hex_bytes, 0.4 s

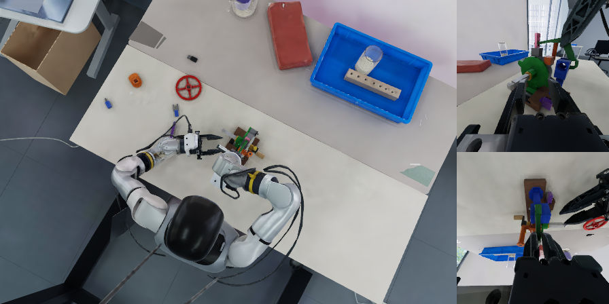R 26 1316 221, 20 92 33, -84 -1 53, 7. L -28 1373 268, 100 -3 6, 6 0 -100, 34. Camera 1468, 0 98 17, 100 0 0

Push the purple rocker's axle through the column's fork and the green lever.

7CC80583D8037F080BFFF800800800800800800919
